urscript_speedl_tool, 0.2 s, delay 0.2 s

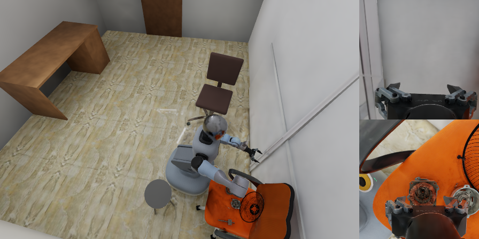R 489 1676 343, 2 100 5, 45 3 -89, 88. L 807 1591 611, 83 23 -50, -51 -1 -86, 103. Camera 1760, 0 83 56, 100 0 0

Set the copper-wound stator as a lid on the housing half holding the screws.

speedl(in_tool([-0.052, 0.007, -0.020, 0.01, -0.01, 0.00]), a=5) # right
rq_move(38) # right
speedl(in_tool([0.000, 0.000, 0.000, 0.00, 0.00, 0.00]), a=5) # left
rq_move(0) # left
